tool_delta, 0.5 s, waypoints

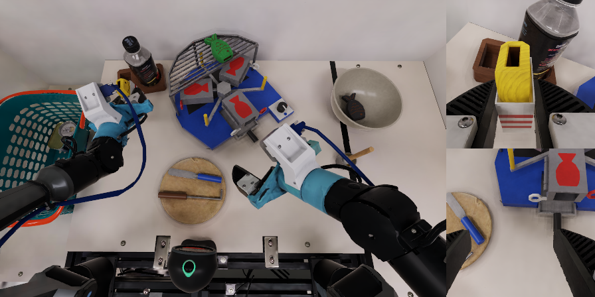R 69 436 115, -47 74 49, 75 4 65, 81. L -254 497 306, -8 45 89, 94 -26 21, 30. Camera 588, 0 95 30, 100 0 0

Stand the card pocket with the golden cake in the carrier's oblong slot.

R505519482488504508512 L501499500499500500494
